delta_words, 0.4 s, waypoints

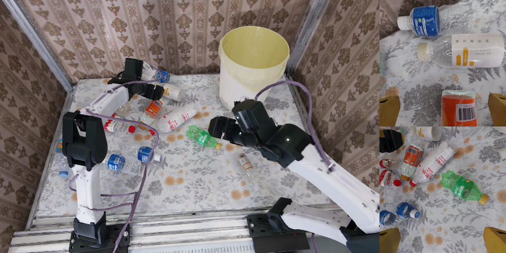R 97 595 374, -38 69 61, 89 46 3, 74. L -185 726 671, 23 74 64, 91 7 -41, 79. Camera 860, -2 84 54, 100 2 0

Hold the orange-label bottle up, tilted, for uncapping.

R up 9 near 3 tipnear 8 cw 14 tipleft 14 close 1 L right 14 down 22 tipnear 5 cw 3 close 1
